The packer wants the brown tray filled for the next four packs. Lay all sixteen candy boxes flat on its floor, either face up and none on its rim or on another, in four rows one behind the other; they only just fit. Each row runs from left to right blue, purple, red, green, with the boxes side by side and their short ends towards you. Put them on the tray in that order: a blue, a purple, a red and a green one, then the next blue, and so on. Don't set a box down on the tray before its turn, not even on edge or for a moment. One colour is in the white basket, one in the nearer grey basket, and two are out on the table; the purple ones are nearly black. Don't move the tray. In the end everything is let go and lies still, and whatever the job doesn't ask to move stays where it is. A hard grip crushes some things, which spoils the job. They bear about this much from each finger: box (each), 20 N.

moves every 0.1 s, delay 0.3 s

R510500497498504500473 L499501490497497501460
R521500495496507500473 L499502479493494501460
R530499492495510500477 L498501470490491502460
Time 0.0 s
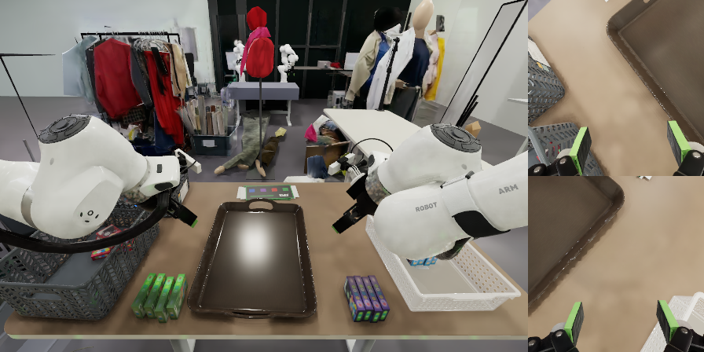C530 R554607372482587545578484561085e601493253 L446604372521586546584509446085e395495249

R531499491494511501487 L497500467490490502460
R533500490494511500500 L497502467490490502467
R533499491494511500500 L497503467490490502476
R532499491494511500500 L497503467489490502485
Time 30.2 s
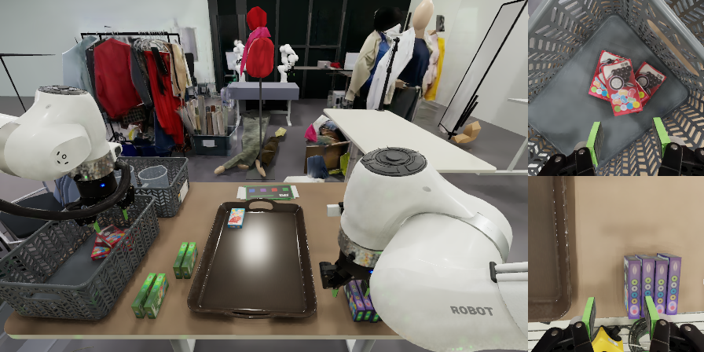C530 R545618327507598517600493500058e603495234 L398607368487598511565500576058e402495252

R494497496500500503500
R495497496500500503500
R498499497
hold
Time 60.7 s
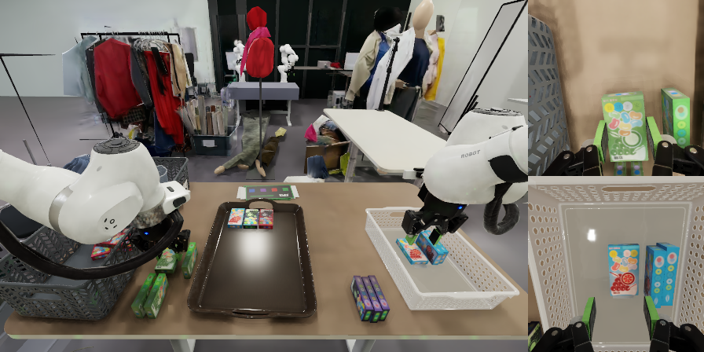C530 R603616362500600508600500503058e602493252 L437624357501598517600499500045e404495256

L529496517500500503500
L530499519
L530501519500500502500
L529502518500500502500
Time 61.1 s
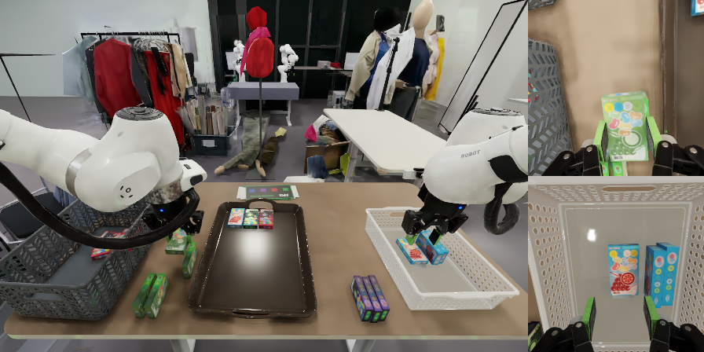C530 R603616362500600508600500503058e602493252 L447613361496598518600504498045e405495254

L530503518500500503500
L531503518
L530503519500500502500
L530502518500500503500
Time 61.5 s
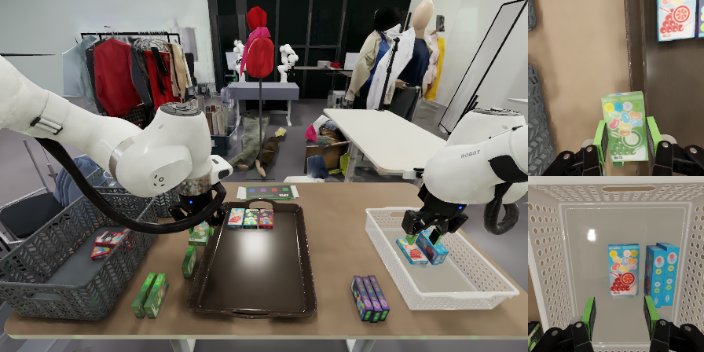C530 R603616362500600508600500503058e602493252 L459613369494598518600507498045e407497267

L531502518500500503500
L532503518
L530504519500500502500
L530504519
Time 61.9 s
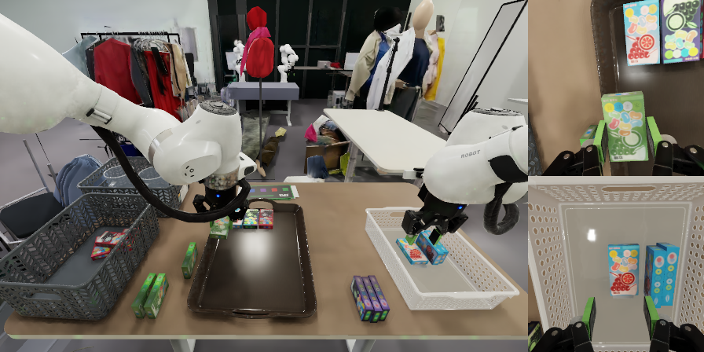C530 R603616362500600508600500503058e602493252 L471614376491598518599510497045e409500280

L531503518500500503500
L530504518
L530504519501500503500
L531505519
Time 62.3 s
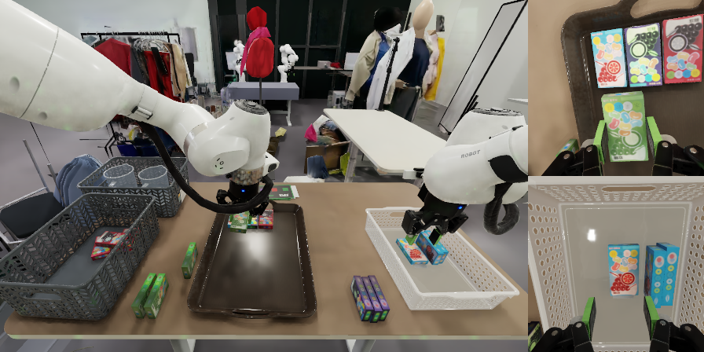C530 R603616362500600508600500503058e602493252 L484615383488598517599512497045e414506293

L531506518500500503500
L531506519
L528505518500500503500
L524504515
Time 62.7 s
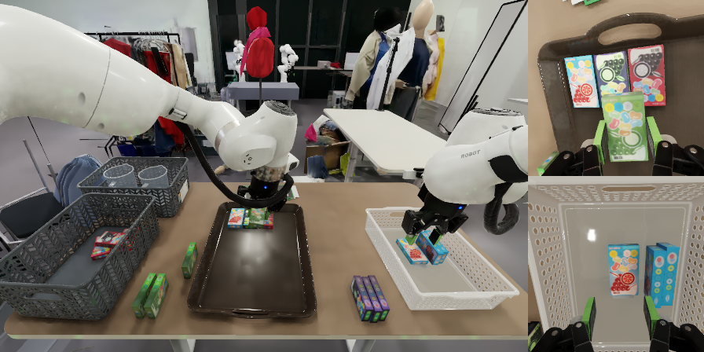C530 R603616362500600508600500503058e602493252 L496617389485597518599515496045e421515303

L519503511
L510502507
L508503506500500501500
L509502506
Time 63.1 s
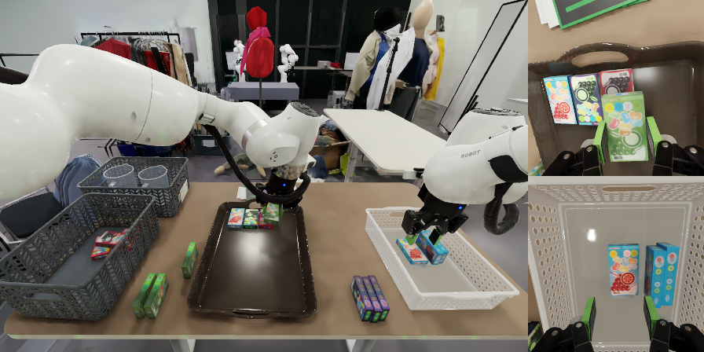C530 R603616362500600508600500503058e602493252 L507619395483597517598518496045e429525309

L512503507
L509503506501500501500
L506502505
L507502504
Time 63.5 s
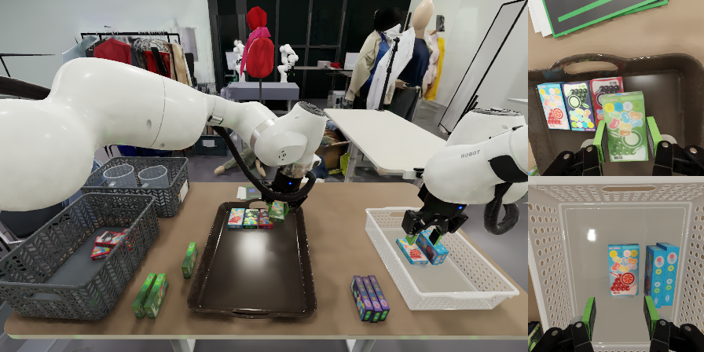C530 R603616362500600508600500503058e602493252 L510619398482597517598519496045e433529311

L507503505
L507503505
L504502503
L502501501
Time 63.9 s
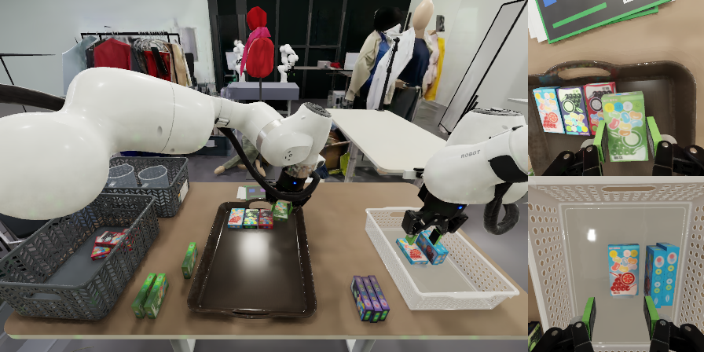C530 R603616362500600508600500503058e602493252 L513620399482597518598519496045e435533312

hold
hold
hold
hold
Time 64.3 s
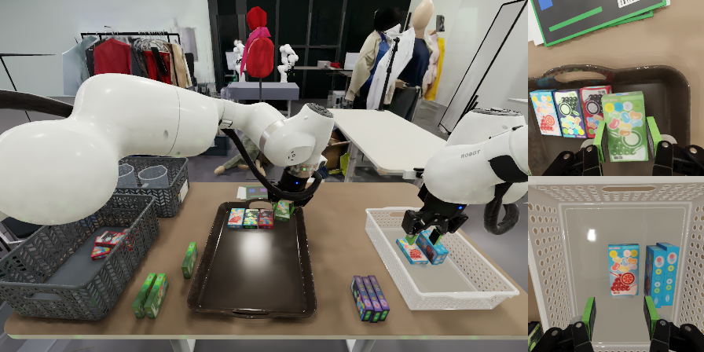C530 R603616362500600508600500503058e602493253 L514620400481597518598520496045e437535312

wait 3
R500506506500500500506 L502507499
R499512513500499500506 L503513497500500498500
R499521515 L502516497
R500524512 L499514498
R501522505 L499510499
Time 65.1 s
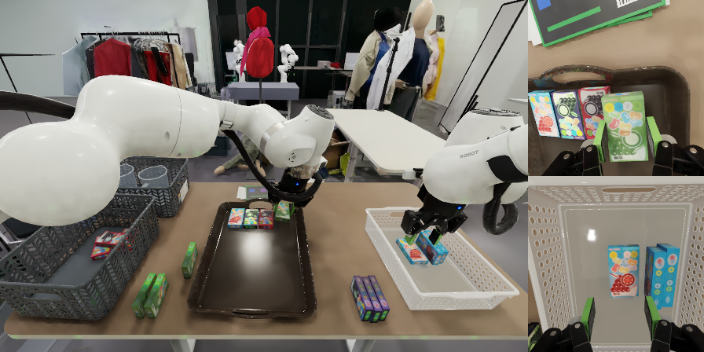C530 R603617363500600508600500503062e602493255 L515622400482597518598519496045e437535313

R501519502 L501509499
R500515500 L499506502
R500513500 L497503505
R500506500 L497501504500500500506
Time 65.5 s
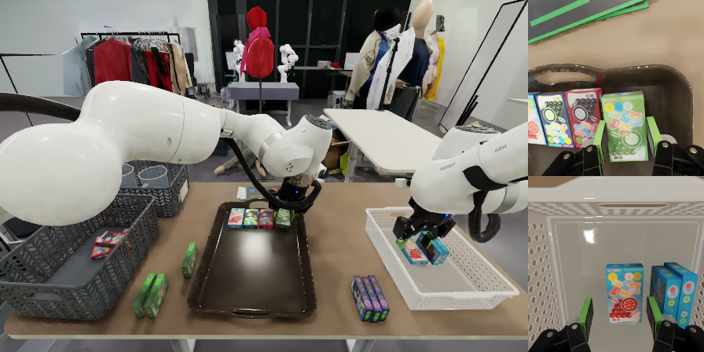C530 R603626367500600508600500504064e602494265 L515628399483597518598518496045e437536313

L499501501500500500506
R500500499501499500480 L500501499500500500506
R500500499501499500480
R500500499500500500484 L497491499500499500507
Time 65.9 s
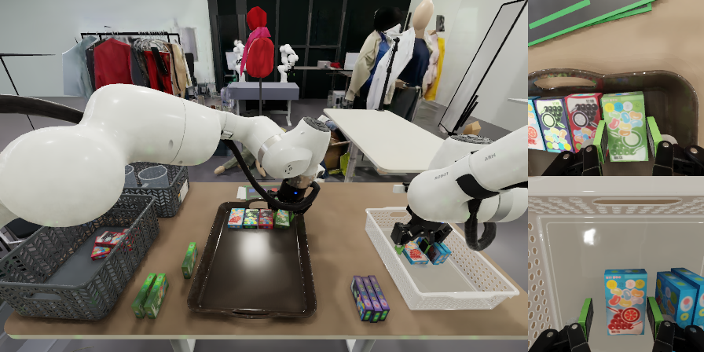C530 R604631367500600508600500504064e602494268 L514629400483597518598518496048e437537314

R500500499500500500494 L494482499500499500507
R500499500 L483481495500494499506
L474487491500490499500
R498488501 L469494490500489499500
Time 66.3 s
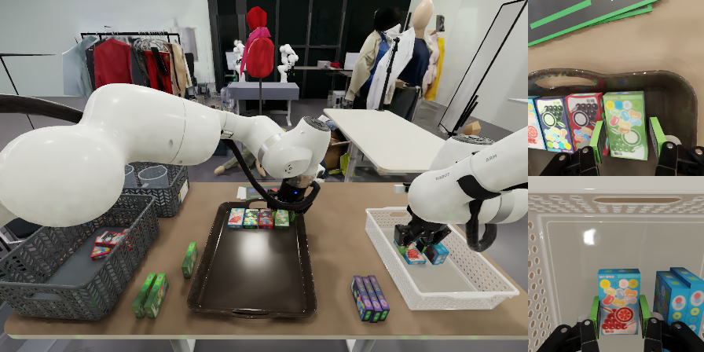C530 R604630367500600508600500505045e602494268 L514627401483597519598518497055e436535313

R497478500 L471492491501490498500
R491468500 L476491491500493499500
R487467500 L479493492500495499500
R485467501499501499500 L482495493500495499500
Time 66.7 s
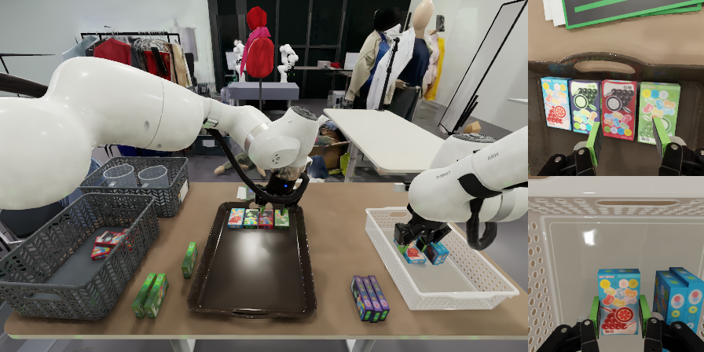C530 R603628367500600509600500505045e602494266 L504621398481597517598517511058e431527310

R492481501 L489497495500497499500
R489483501 L485495494500496499500
R482482502 L481493493500495499500
R481480502500501500500 L480494494500496499500
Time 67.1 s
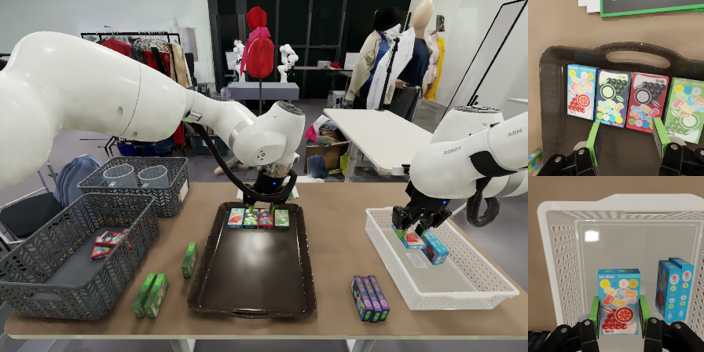C530 R598615367500600509600500504045e601493257 L496619396481597516597516519058e425520306

R480484501 L480492493501495499500
R477491503 L477493491500493499500
R467492504 L471490490500491499500
R467495504499501500500 L470488492501491499500
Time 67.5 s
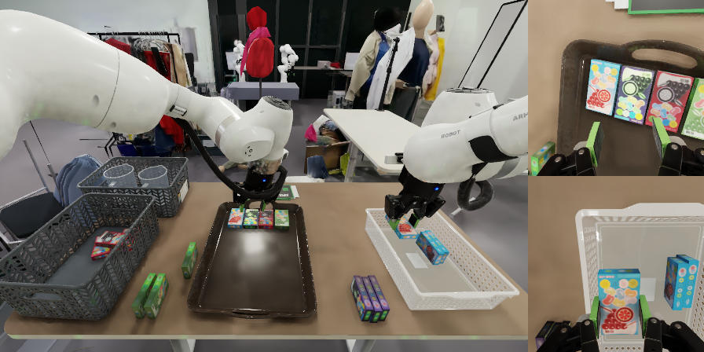C530 R591607368500600509600500503045e601493254 L489616394481597516596515525058e421515302

R469502504 L472491491501491499500
R468505505500501499500 L473492490501492498500
R467505505 L471490491500492498500
R468505505 L472490490500491499500
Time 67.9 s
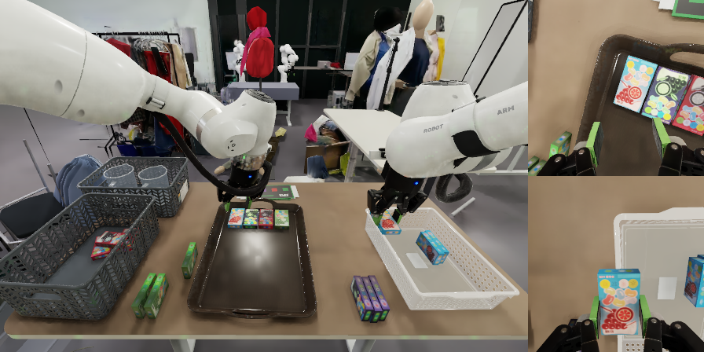C530 R579605369500600508600500503045e599493255 L478612392480597514592514537058e417509297

R469505505500501500500 L473490490500491499500
R469505505 L472491490501491499500
R468505505 L471490491501491499500
R468505505500501499500 L472490490501492499500
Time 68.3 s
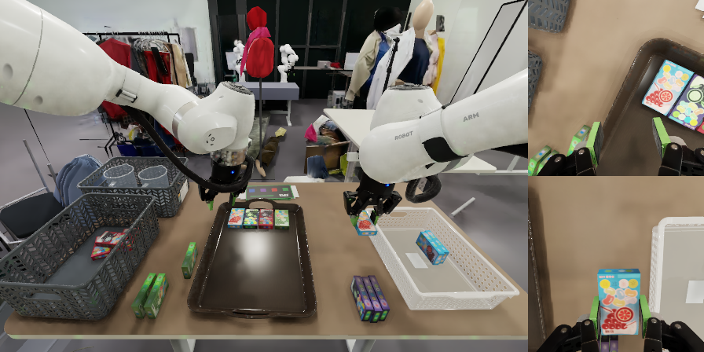C530 R565607370500600508600500502045e597493260 L466607388480597512586512549058e412504289

R468506505 L473491491500492499500
R469505505 L472491490500491498500
R468505505500501500500 L472491491500491498500
R468505506 L472490490501491499500
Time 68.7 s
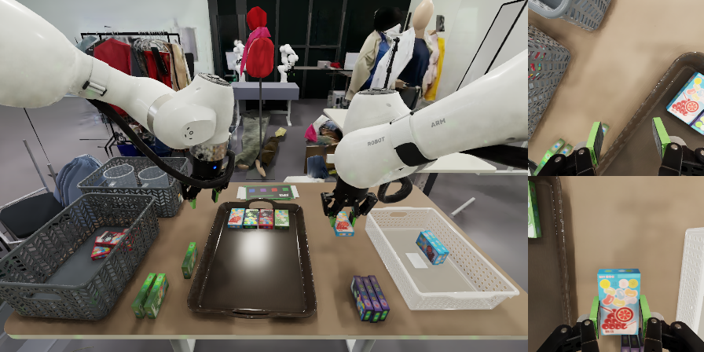C530 R551609372500600508600500501045e594494266 L454603385479597511579510560058e409500282

R468506505 L472490490501491499500
R468505505 L472490490500492499500
R468504505500501499500 L472490490500492499500
R469504505 L473490490500491499500
